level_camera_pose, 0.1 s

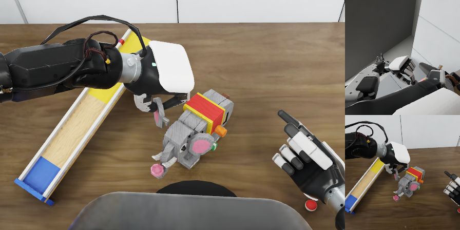R 161 700 406, -59 -59 55, 3 66 75, 68, tips -5 95 187, -5 182 181, -14 122 115, -33 124 111, -52 127 109. L -68 721 461, -19 98 -1, 94 19 29, 9, tips 9 129 175, 7 157 173, 17 123 114, 36 124 110, 55 127 108. Camera 864, -5 85 52, 100 6 0
R540675351441441555503566575068t500500500i500500500m500500500r500500500l500500500 L483680365481598499594519529009t500500500i500500500m500500500r500500500l500500500

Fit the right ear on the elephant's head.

R540675351441441555503566575076t500501500i500499500 L484680365481598500594518529000
